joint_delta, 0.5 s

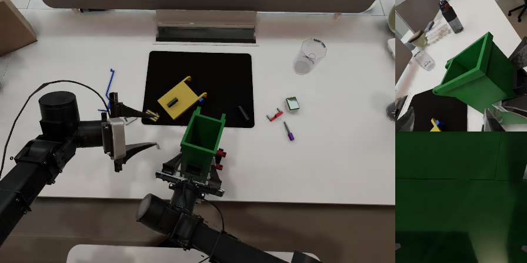R joints 67 113 68 -14 74 -122, 313 0 116, 94 -24 -25, 25 97 0, 76. L joints -6 87 58 -7 68 66, 344 107 222, 19 -96 -23, -86 -5 -51, 58. Camera 143 -4 756, 35 1 -94, 4 -100 0

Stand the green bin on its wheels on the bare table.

R525525516415499591460 L500500500500500500499
